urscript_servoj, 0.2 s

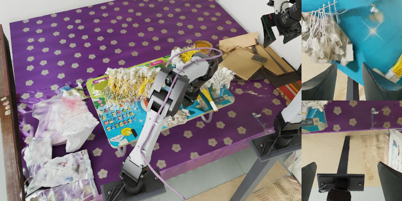R joints -11 86 110 -88 -6 -10, 274 -354 302, 43 2 -90, 0 -100 -2, 87. L joints -55 127 107 -76 -24 -102, 271 -2 61, 28 32 -91, 73 -68 -2, 34. Camera -376 360 977, 60 -19 -78, -30 -95 0
servoj([-0.2003, 1.5074, 1.9181, -1.5414, -0.1072, -0.1756]) # right
rq_move(0) # right
servoj([-0.9524, 2.2156, 1.8605, -1.3208, -0.4216, -1.7864]) # left
rq_move(155) # left

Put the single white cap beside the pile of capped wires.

servoj([-0.9533, 2.2194, 1.8574, -1.3192, -0.4222, -1.7844]) # left
rq_move(156) # left
